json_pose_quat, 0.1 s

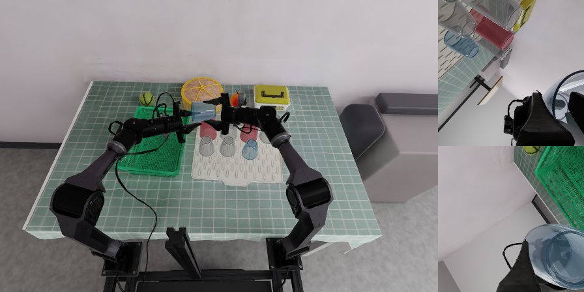R 414 -16 310, 46 83 -31, -53 -3 -85, 64. L 400 25 287, 48 -83 -29, 62 9 78, 33. Camera -147 -25 926, 56 -4 -83, -3 -100 3
{"right": {"position": [0.414, -0.016, 0.310], "rotation": [0.586, -0.717, 0.377, -0.012], "gripper": 0.064}, "left": {"position": [0.400, 0.025, 0.287], "rotation": [0.596, 0.673, 0.436, -0.030], "gripper": 0.033}}

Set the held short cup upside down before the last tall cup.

{"right": {"position": [0.415, -0.016, 0.312], "rotation": [0.587, -0.716, 0.377, -0.015], "gripper": 0.043}, "left": {"position": [0.402, 0.026, 0.284], "rotation": [0.594, 0.673, 0.440, -0.029], "gripper": 0.034}}
